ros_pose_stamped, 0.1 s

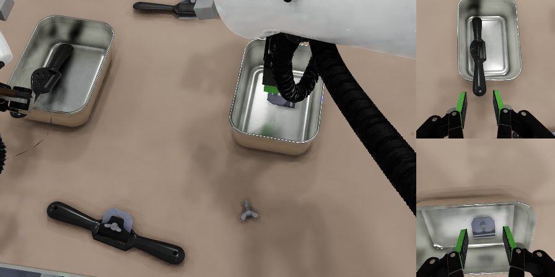R 545 -104 55, -1 0 -100, 100 -9 -1, 54. L 410 265 107, 46 -4 -89, -11 -99 -1, 44. Camera -35 -59 752, 54 5 -84, 10 -99 0
right_pose: {position: {x: 0.5449, y: -0.1037, z: 0.0546}, orientation: {x: -0.740, y: -0.673, z: 0.004, w: 0.000}}
right_gripper: {position: 0.0545}
left_pose: {position: {x: 0.4101, y: 0.2649, z: 0.1071}, orientation: {x: 0.970, y: -0.052, z: 0.237, w: 0.010}}
left_gripper: {position: 0.0438}

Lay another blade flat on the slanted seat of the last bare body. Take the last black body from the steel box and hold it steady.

right_pose: {position: {x: 0.5430, y: -0.1039, z: 0.0555}, orientation: {x: -0.740, y: -0.673, z: 0.004, w: 0.004}}
right_gripper: {position: 0.0543}
left_pose: {position: {x: 0.4129, y: 0.2649, z: 0.1070}, orientation: {x: 0.969, y: -0.047, z: 0.244, w: 0.007}}
left_gripper: {position: 0.0443}
